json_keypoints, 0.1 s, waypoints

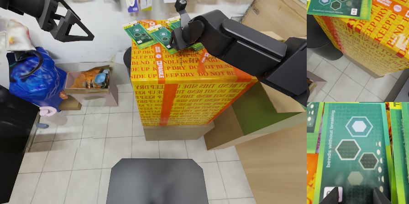R 670 -57 18, 60 36 -71, 52 -85 1, 34. L 569 227 131, 40 -53 -74, -80 -59 -1, 99. Base. Camera 219 26 327, 50 0 -87, 1 -100 0
{"right": {"points": [598.3, -100.4, 103.4, 656.4, -34.3, 17.5, 684.6, -80.4, 18.1]}, "left": {"points": [520.9, 290.7, 220.4, 521.1, 191.2, 130.6, 617.1, 262.1, 131.6]}, "base": [0.0, 0.0, 0.000]}

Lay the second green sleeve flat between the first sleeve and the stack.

{"right": {"points": [606.7, -94.3, 103.7, 663.9, -29.8, 16.1, 691.4, -75.7, 16.5]}, "left": {"points": [521.2, 292.5, 220.1, 521.0, 191.7, 131.8, 617.4, 262.0, 131.9]}}
